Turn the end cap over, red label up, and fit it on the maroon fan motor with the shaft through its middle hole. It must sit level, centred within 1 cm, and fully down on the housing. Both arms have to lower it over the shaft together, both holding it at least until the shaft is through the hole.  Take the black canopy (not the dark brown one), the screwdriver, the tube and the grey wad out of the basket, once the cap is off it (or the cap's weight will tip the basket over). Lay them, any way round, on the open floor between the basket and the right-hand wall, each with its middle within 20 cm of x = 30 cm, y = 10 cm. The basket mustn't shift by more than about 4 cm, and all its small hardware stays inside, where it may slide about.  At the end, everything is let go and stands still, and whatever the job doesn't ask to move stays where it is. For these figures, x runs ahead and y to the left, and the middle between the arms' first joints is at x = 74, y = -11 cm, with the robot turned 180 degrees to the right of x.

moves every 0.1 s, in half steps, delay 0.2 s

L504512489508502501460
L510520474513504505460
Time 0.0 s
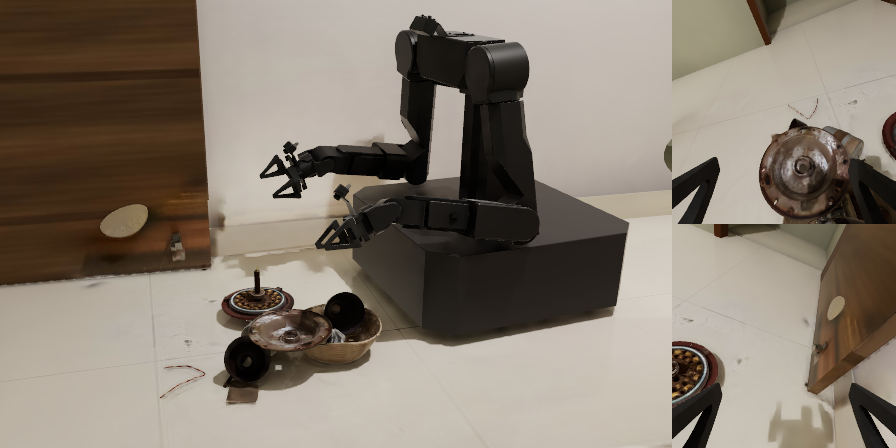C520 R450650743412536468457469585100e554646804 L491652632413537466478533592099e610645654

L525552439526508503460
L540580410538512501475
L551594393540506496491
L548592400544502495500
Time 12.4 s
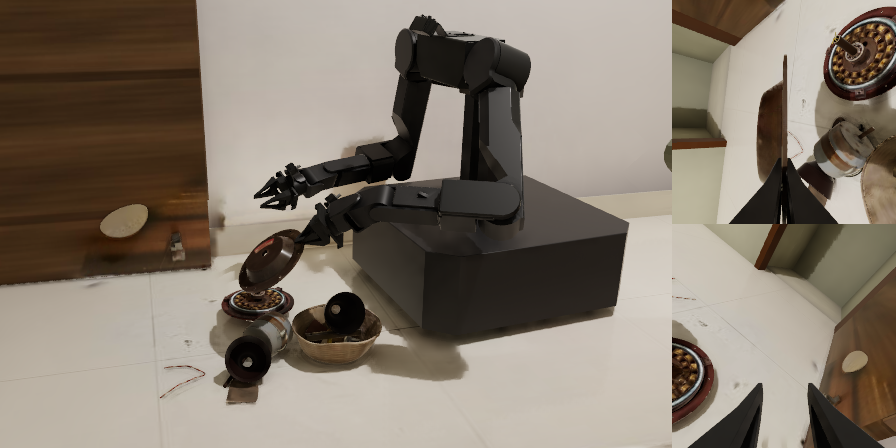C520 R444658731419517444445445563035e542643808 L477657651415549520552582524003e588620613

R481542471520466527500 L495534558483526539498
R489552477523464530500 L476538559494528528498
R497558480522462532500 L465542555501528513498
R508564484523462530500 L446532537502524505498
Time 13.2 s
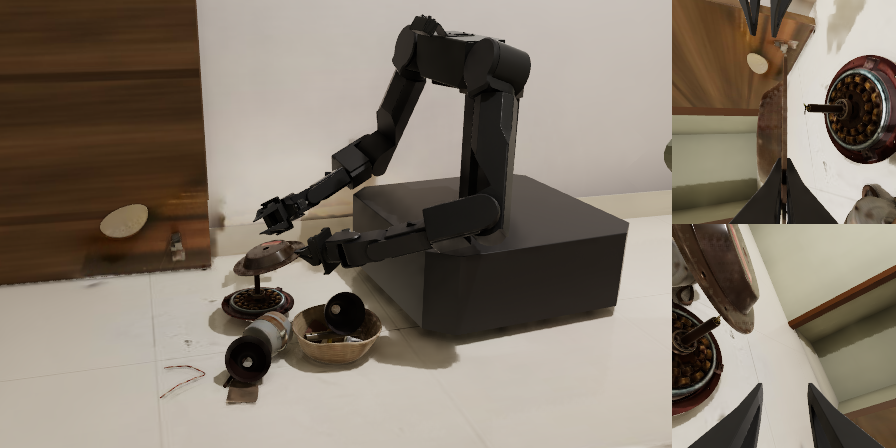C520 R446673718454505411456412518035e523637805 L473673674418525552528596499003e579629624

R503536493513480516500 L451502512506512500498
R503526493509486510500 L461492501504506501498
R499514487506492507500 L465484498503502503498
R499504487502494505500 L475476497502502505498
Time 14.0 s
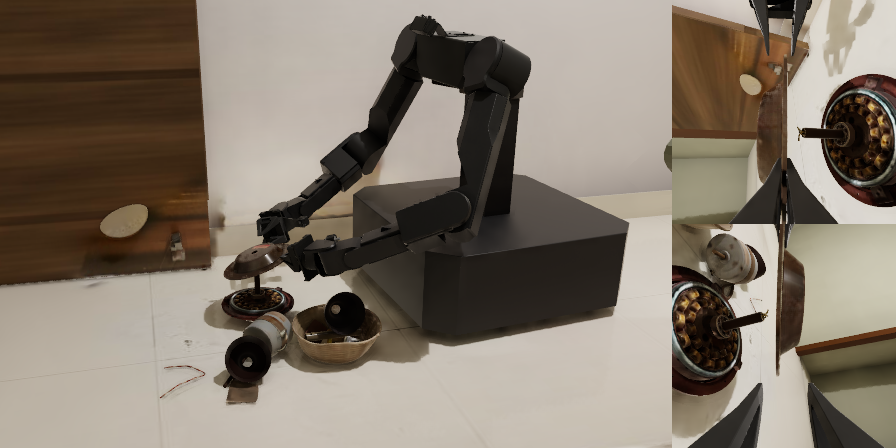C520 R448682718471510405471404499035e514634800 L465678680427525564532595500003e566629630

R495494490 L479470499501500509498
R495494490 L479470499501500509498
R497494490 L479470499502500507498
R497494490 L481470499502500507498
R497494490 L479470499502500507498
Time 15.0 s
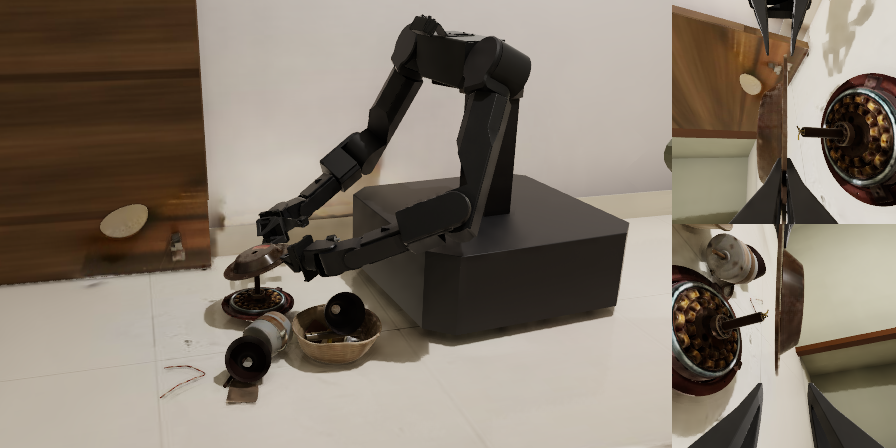C520 R448682717472510405471404499035e514634800 L465678680427525563532595500003e566629630

L479468499502500507498
L478468501501500509498
L478468501501500509498
L478468501501500509498
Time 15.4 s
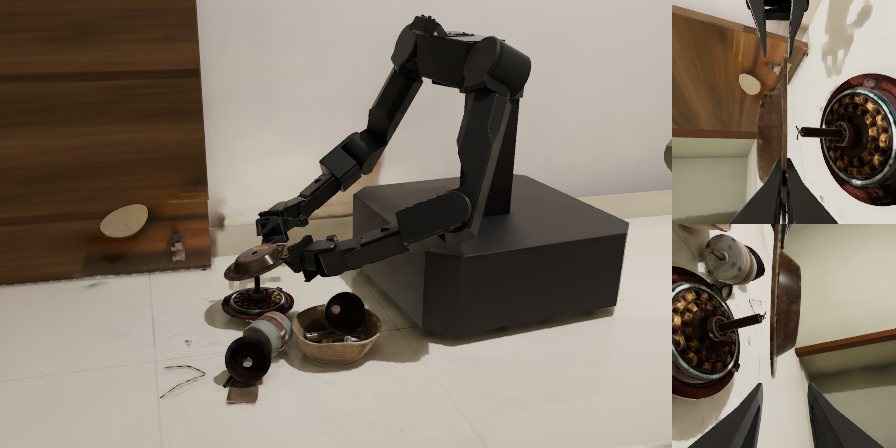C520 R448682717472509404471404499035e514634800 L465679680427525563533594500003e566629630

L480468501502500507498
L481468499502500507498
L480468501502500507498
L480468501503500510498
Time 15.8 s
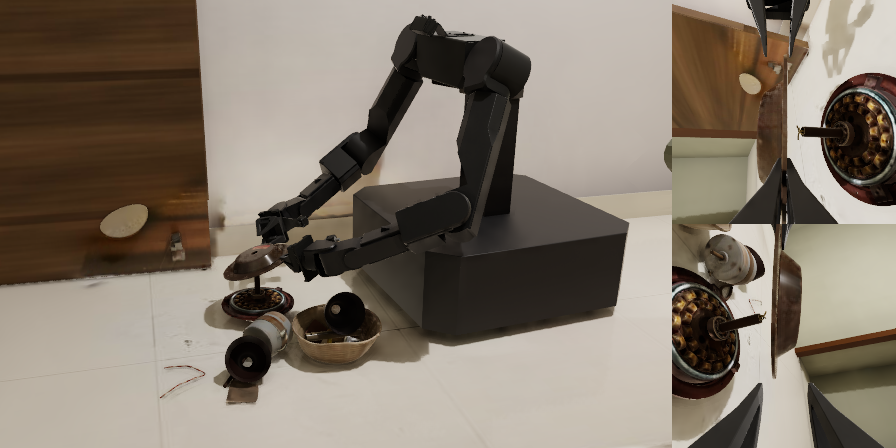C520 R448682717472509404471404499035e514634800 L465679680427525563533594500003e566629630

L480466501503500510498
L480468501502500507498
L481472499502500507498
L481468499501500509498
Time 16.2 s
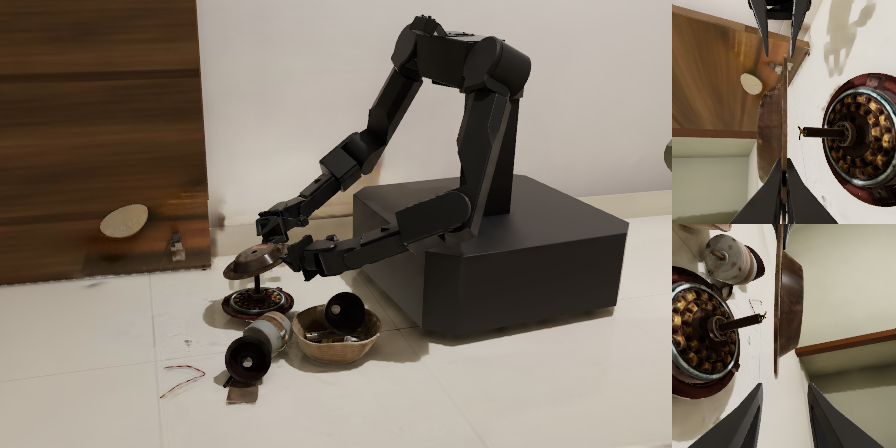C520 R448682717472509404471404499035e514634800 L465678680427525563532595500003e566629630

L481468499501500509498
L481470499502500507498
L481470499502500507498
L482470502502500507498
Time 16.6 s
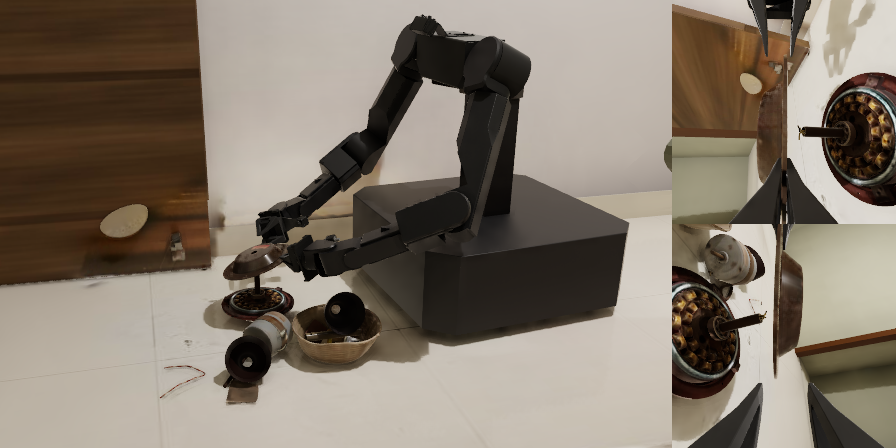C520 R448682717472509404471404499035e514634799 L465678680427525563532595500003e566629630

L481470499502500507498
L482468502502500507498
R500510483497498497500 L483468500502500507498
R499518470494494493500 L482468502503502510498
R499522463495494492500 L482466502503502510498
R496516483498500495500 L481470499502500507498
R493512495 L480472497502500507498
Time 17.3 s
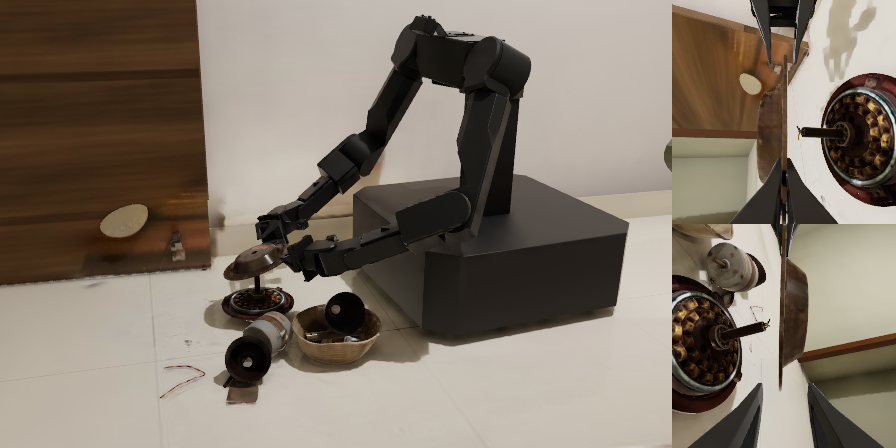C520 R449684712476507403470405500035e512635795 L465678680427525564532595500003e566629630

R494510493 L480470497502500507498
R493502485 L479470499502498507498
R493496478 L480470497502498507498
R495498485 L481468499502500507498
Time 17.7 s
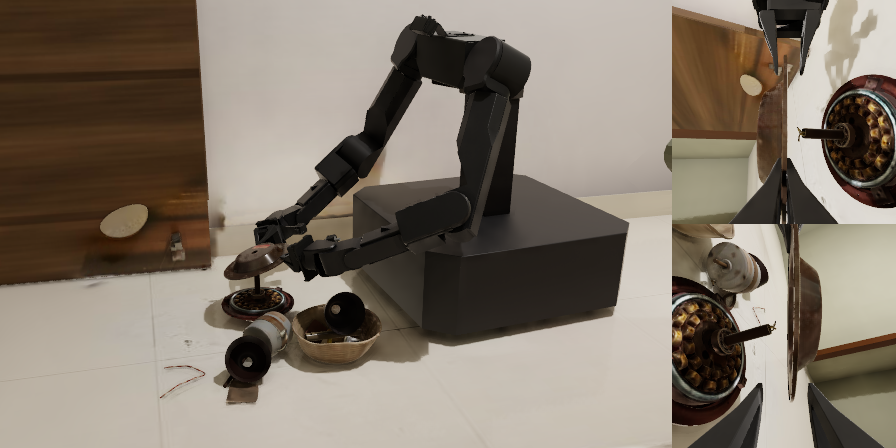C520 R448686710476508403468405500035e510635790 L465678680427525564532595500003e566629630

R495504490 L481468499502500507498
R496506488 L481468499501500509498
R497504490 L480466501503500510498
R498500495 L481466499503500510498
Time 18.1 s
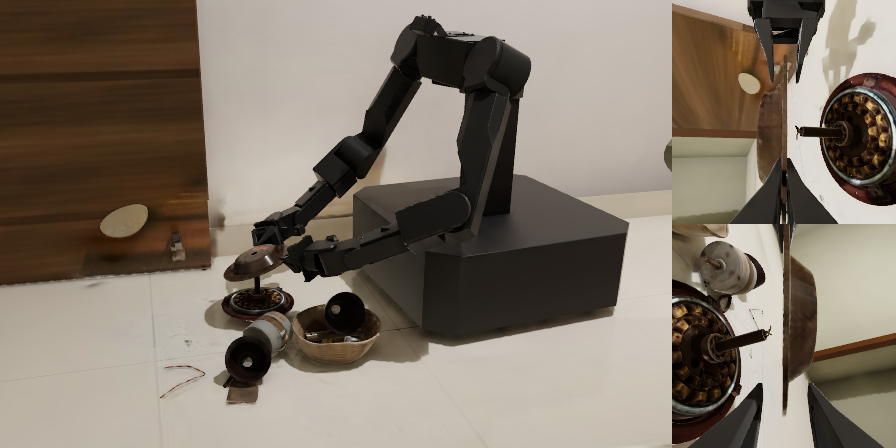C520 R447686706475507403468405501035e509634787 L465679680427526563533594500003e566629630

L481468499502500507498
R500502504 L481470499502500507498
L481468499502500507498
L480466501503500510498
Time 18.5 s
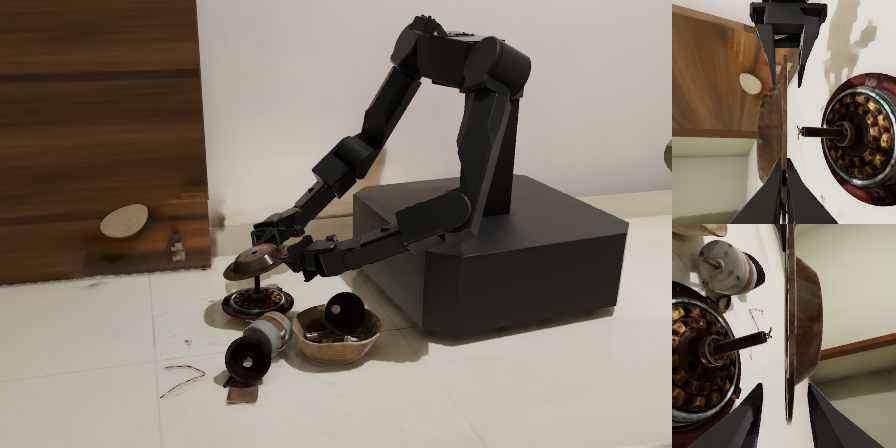C520 R447686705475507403468405501035e508634785 L465679680427525563533595500003e566629630

L481466499503500510498
L481468499502500507498
L481470499502500507498
L481468499502500507498
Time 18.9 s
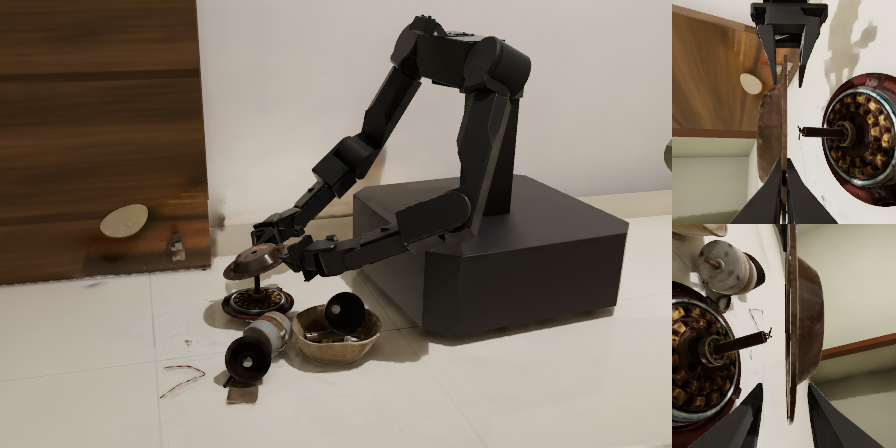C520 R447686705475507403468405501035e508634785 L465678680427525563532595500003e566629630

L481466499503500510498
L481466499501500509498
L481468499501500509498
L481468499502500507498
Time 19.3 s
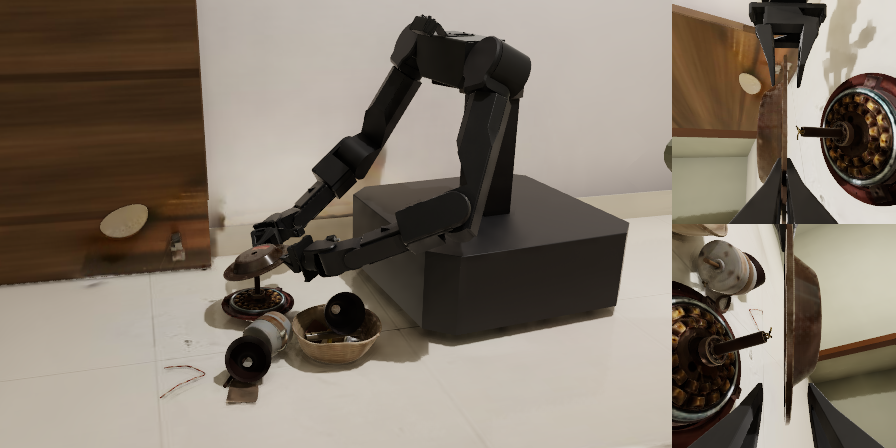C520 R447686705475507403468405501035e508634785 L465679680427525563532595500003e566629630

R502502501501500498466 L481468499502500507498
R502502501501500498466 L481468499502500507498
R503498499498498499479 L480466501503500510498
L480466501503500510498
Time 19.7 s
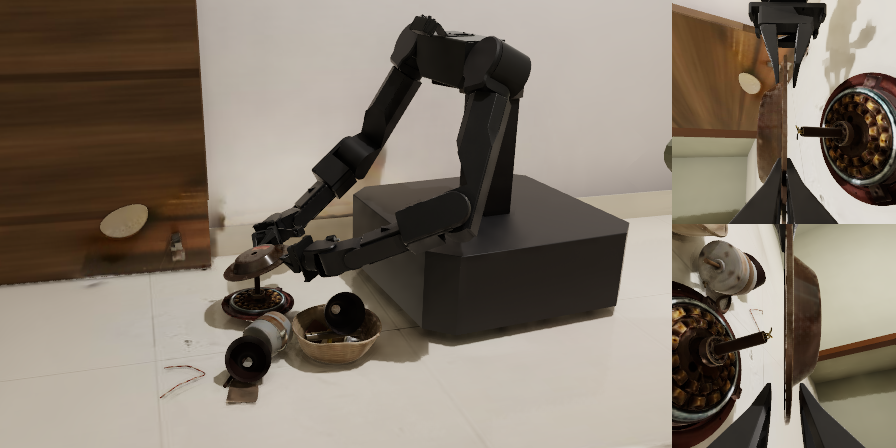C520 R447686705475507403468405501012e508634785 L465679680427526563533594500003e566629630

L480464501503500510498
L480466501503500510498
L480466501503500510498
L480466501503500510498
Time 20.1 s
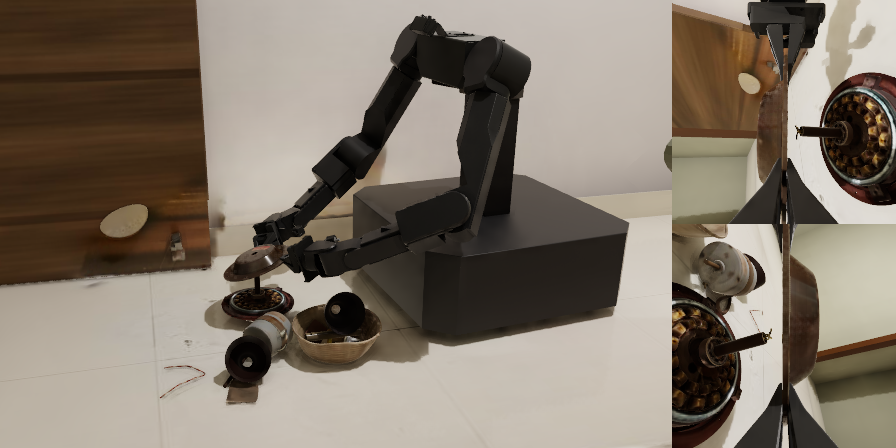C520 R447686705476507403467405501003e508634785 L465679680427526563533594500003e566629630

L480466501501500509498
L480466501501500509498
L480464501503500510498
L480464501504500508498
L480466501503500510498
L480464501503500510498
R498502499 L481470499504500508498
R499502502501502503498 L483476500504500508498
R497504503 L483480500504500508498
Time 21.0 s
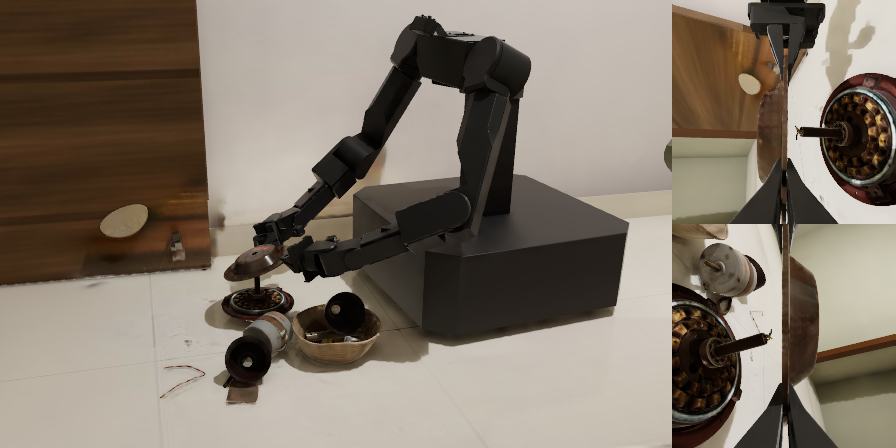C520 R447686705476507403467405501003e508634785 L465679680427525563533594500003e566629630

R499504502 L485484499502500507498
R499506502 L487490500502500505498
R499506504 L487490500
R499506502504502501498 L490494498
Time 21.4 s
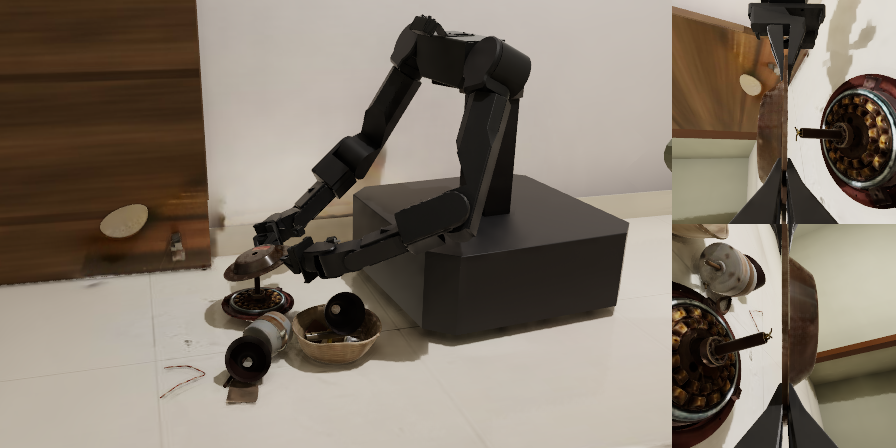C520 R447686705476507403468405501003e508634785 L465679680427524564532595500003e565630631

R498504499 L491496497
R500504500 L491496497
R500504500 L493498497
R499504502 L494502498
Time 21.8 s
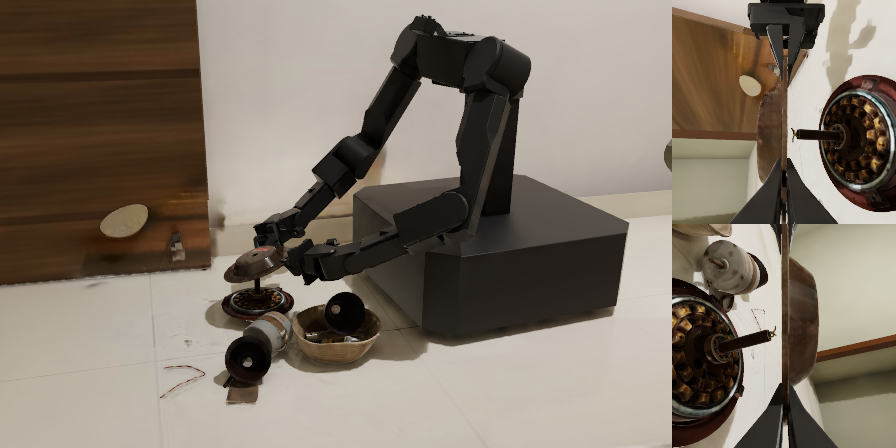C520 R447687706476508403469405500003e508634785 L465681680427523564531595501003e565630632

R498502499501502503498 L495502496501500503498
R498504499 L496506494
R499504497501502503498 L495508492501500503498
R497504497 L494506493
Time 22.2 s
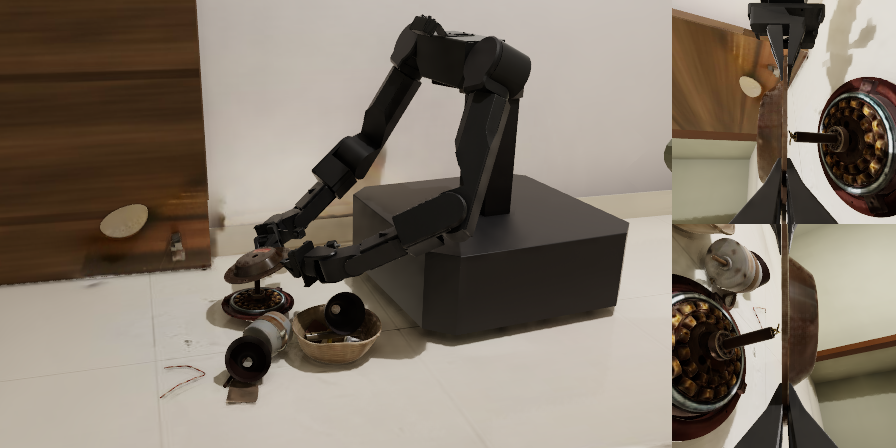C520 R447688707475508403469405500003e508634785 L465682681427522565531595502003e564631634

R499504497503502503498 L494506493503500503498
R498504495 L493508491
R498504495500502504498 L493508491502500505498
R495506496 L493508491
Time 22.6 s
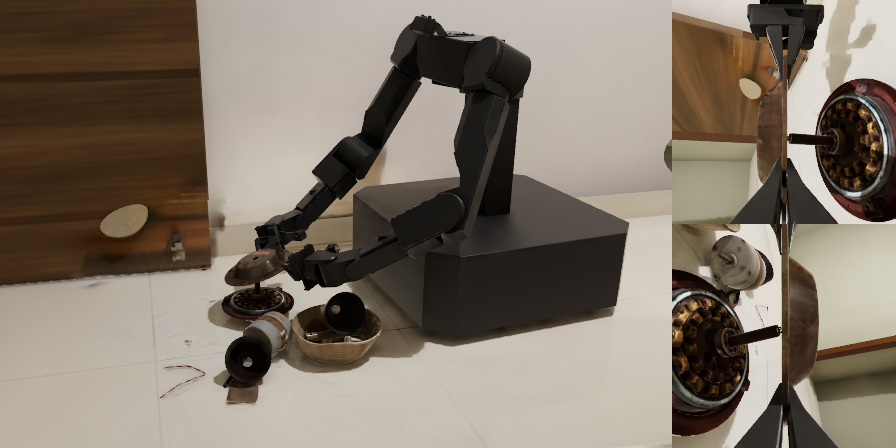C520 R448690707475510404470404498003e508634784 L466684681428521566529596503003e563632635

R493506495501502503498 L491508490
R492500493 L489502489
R490500492 L487502489
R491502490 L487502489
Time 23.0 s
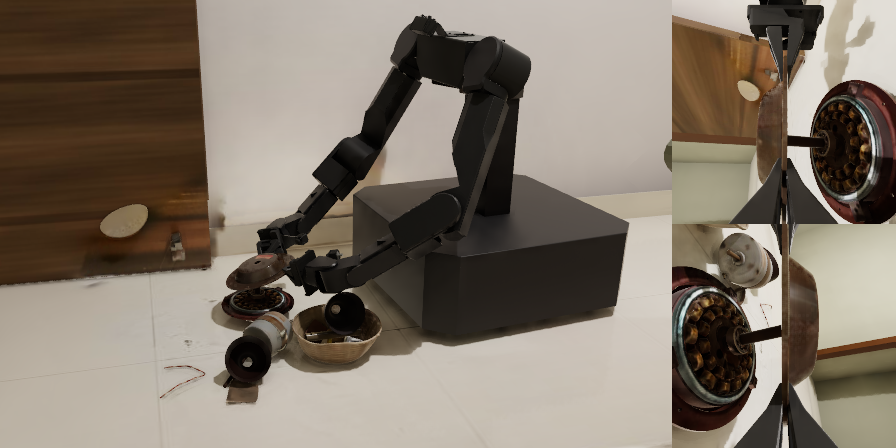C520 R449692708474510404471404497003e508634782 L467688682428519567529596503003e562632638

R488504491 L485502488
R488498491 L485496488
R488492491 L483488487
R488488491 L483484487
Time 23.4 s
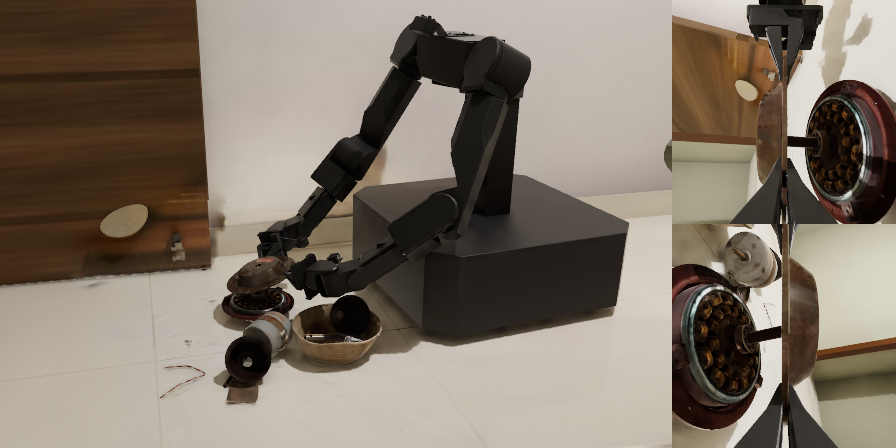C520 R449695708475511404472404496003e507633778 L467690682428519567529596503003e561633640

R488486491 L483484487
R488486491 L483484487
R488486491 L483484487
R490486492 L483484487
R488486491 L483484487
R490486492 L485486488
R491490495 L488488491
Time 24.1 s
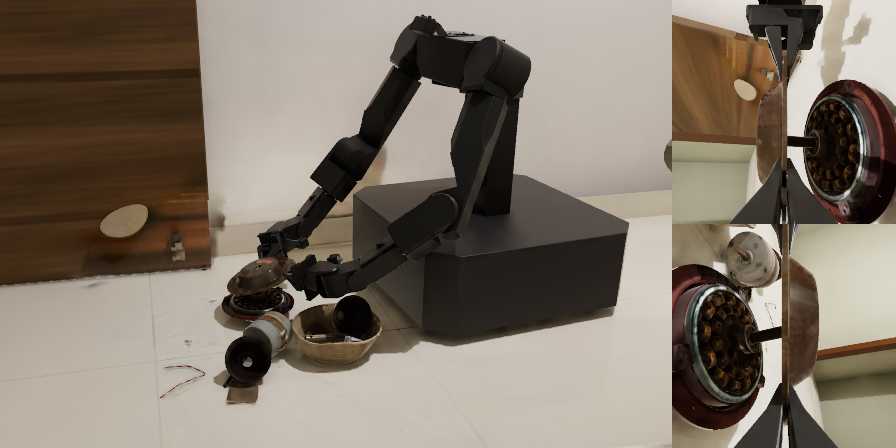C520 R449695708474511404471404496003e506633778 L467691682428519567529596503003e560633640

R491492495 L490490492
R493492495 L490490492
R491490495 L490490492
R493492495 L491492495
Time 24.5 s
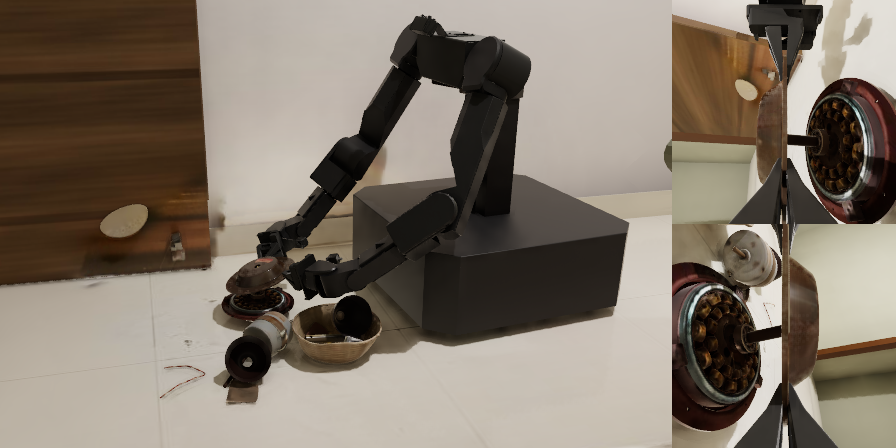C520 R448695708474511404472404497003e506633777 L466690681428519567529596503003e560633640

R494494498 L493494495
R495494496 L493494495
R495496496 L493494495
R497496497 L495494496
R495494496 L493494495
R495494496 L495494496
R497496497 L495494496
R495494496 L495494496
R497496497 L495494496
R497496497 L495494496
R497496497 L495494496
R497500497501502496498 L495500496501500496498
R499506497503502493498 L495506496503502493498
R501504496503498493498 L498510499504502489498
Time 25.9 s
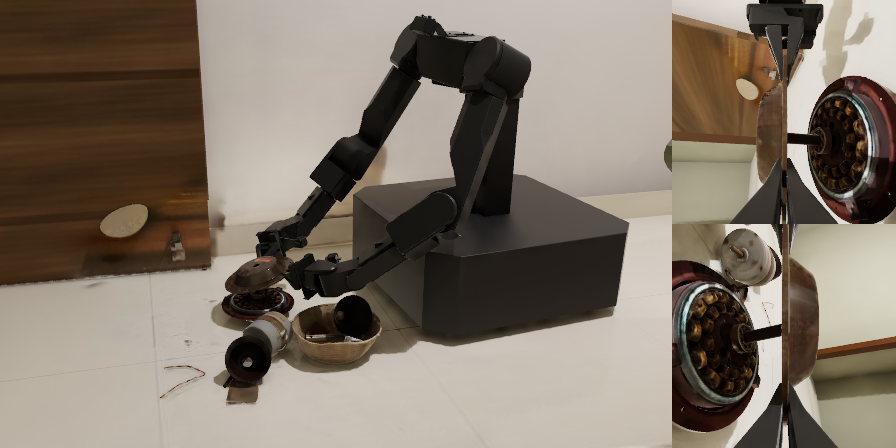C520 R448694707474511404471404497003e506633777 L466690681428519567529596503003e560633640

R503508499504498489498 L504516508507500486498
R502506501503498493498 L505514510506500489498
R501502498502498494498 L504512508503500491498
R503510497503498491498 L506516507505500487498
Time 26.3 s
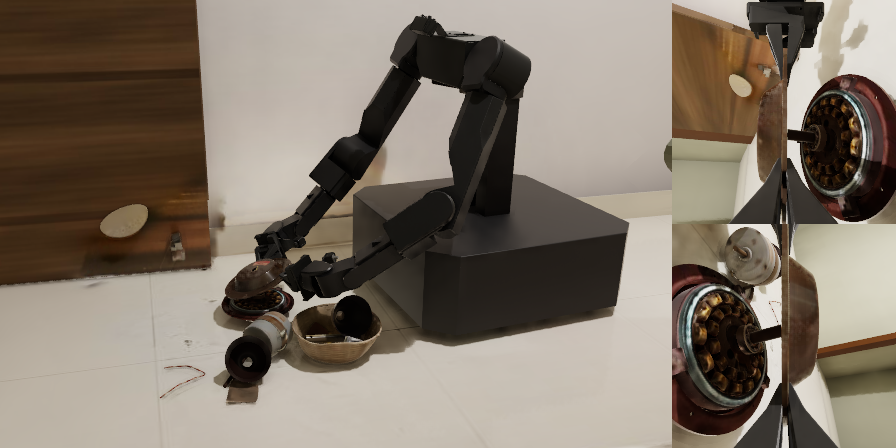C520 R447696706474515405464407495003e506633778 L465691680430523567535593506003e558632639

R503508497503498493498 L504512506504500489498
R500500500500500500498 L500500500500500500498
R500500500500500500498 L500500500500500500498
L502504501
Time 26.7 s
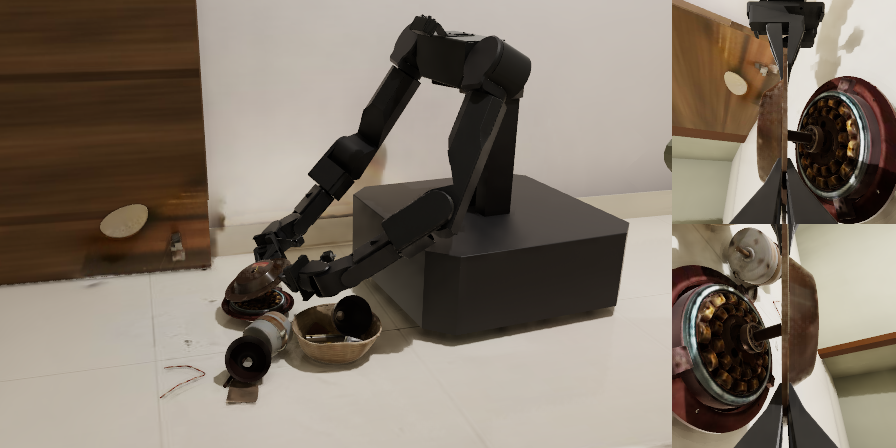C520 R447697706475518405461408493003e505632778 L464691680430525567539592507003e558631639

L502504501
hold
hold
R506502502 L506502502
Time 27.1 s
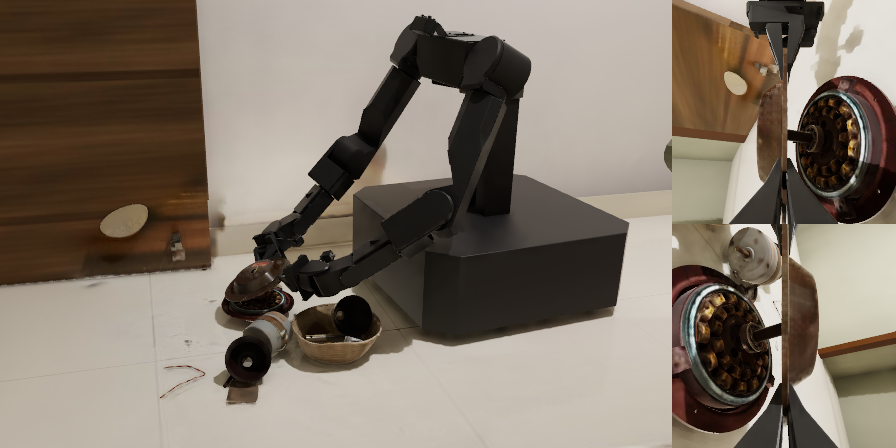C520 R447697706475518405460408493003e505632778 L464691680430525567540592507003e558631639

R507500503 L509502503
R512500502 L513502505
R518502503 L518502509
R521508501 L521508512
R522512499 L521510508
R517512500 L519510507
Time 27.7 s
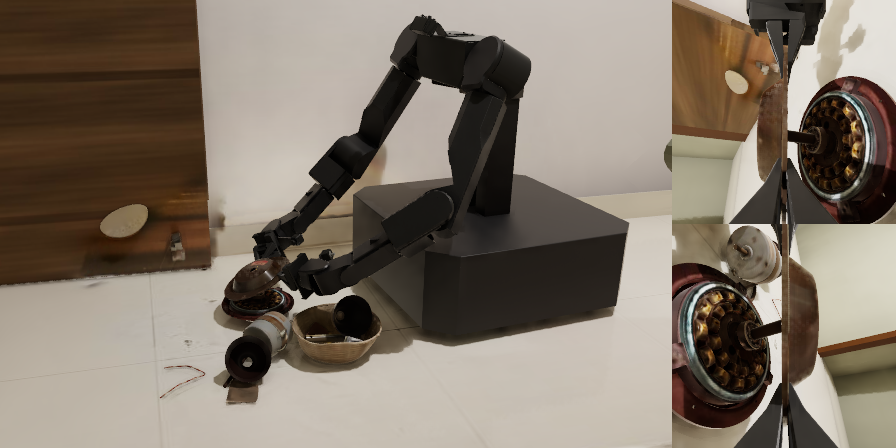C520 R447696707475518405460408493003e506633780 L463691681430525567539592508003e558631639

R515512501 L517510506
R515510501 L517510506
R513510500 L515510506
R513510500 L516510504
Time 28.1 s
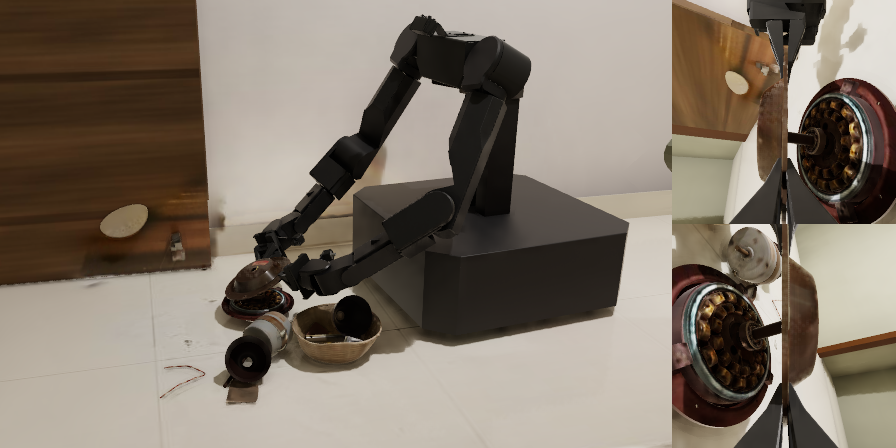C520 R447696708475518405461408493003e506633781 L464691681430524567539592508003e558632639

R513510500 L516510504
R513510500 L516510502
R513510500 L518510504
R513510500 L515510506
R513510500 L517510506
R513510500 L517510506
R513510500 L516510504
R513510500 L517510506
R513510500 L516510504
R513510500 L516510504
R513510500 L516510504
R513510500 L516510504
R513510500 L516510504
R511510500 L514508503
R511510500 L514508503
R510510502 L512508502
R508510501 L511508504
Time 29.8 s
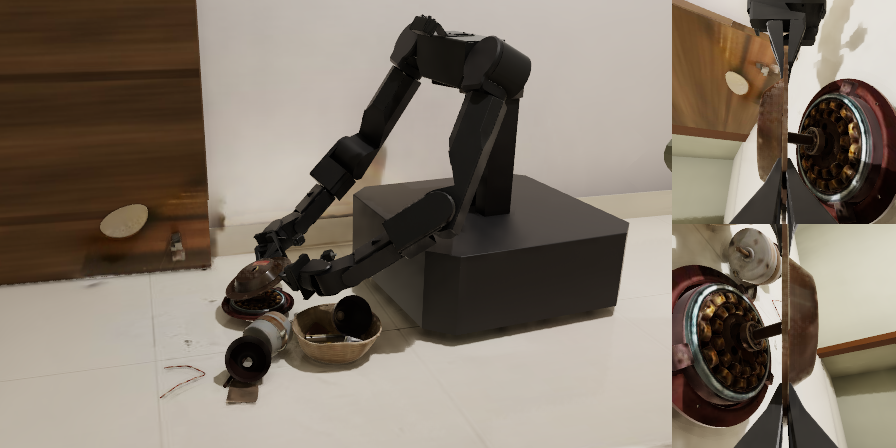C520 R447696708475517405461408493003e506633781 L464691681429524567539592508003e559632639

R508510501 L509508503
R509510499 L510506502500502496498
R509508499500500494498 L508504501498502493498
R511508500499500491498 L508500501498502493498
R509506499498502493498 L506498500
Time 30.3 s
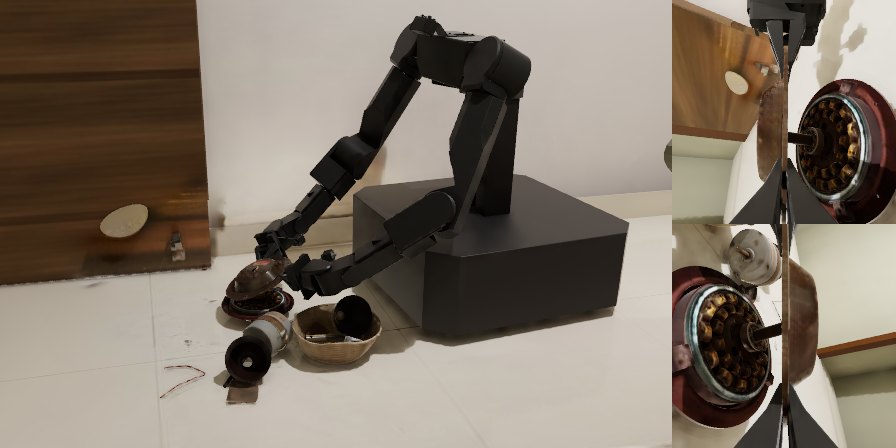C520 R448696708475517405461408493003e507633781 L464691681430525567540591508003e559632639

R506506500 L504496501500500496498
R504504501500502496498 L501498503
R500502500 L500496500
R498502499 L498500499
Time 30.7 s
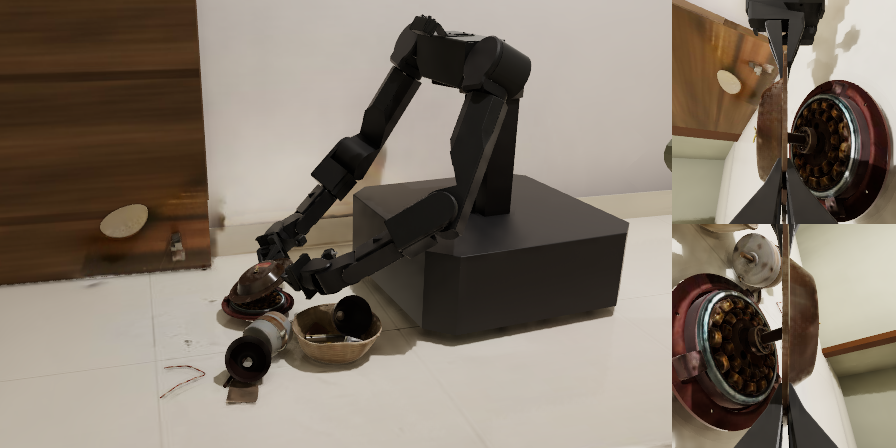C520 R449698708476518405457410494003e507634781 L466692681431529567544590507003e560631638

R498504499502500501498 L497504501504500501498
R498506499 L497508497
R495508502504500500498 L495512496505498498498
R493510502505500498498 L494512498505498498498
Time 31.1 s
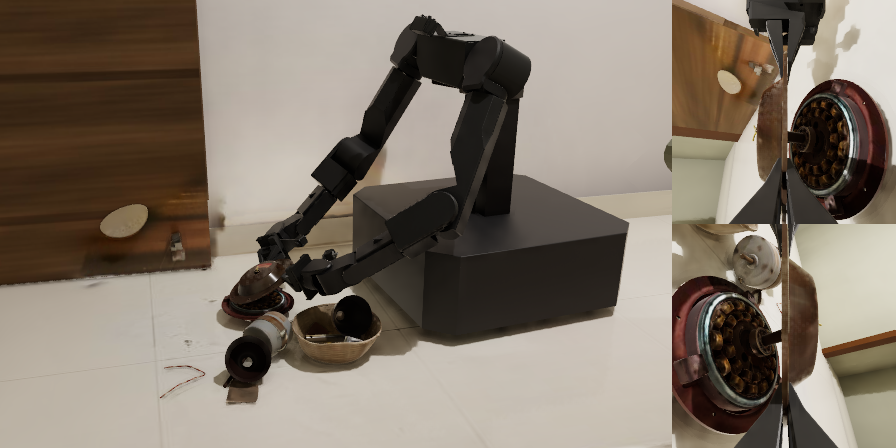C520 R450698707476518405457410494003e507634780 L466692680431528567543590507003e560631638

R491508501507500498498 L493512497506496496498
R490508503507500498498 L491512497504496495498
R489504502 L489506496
R489502502 L490502498
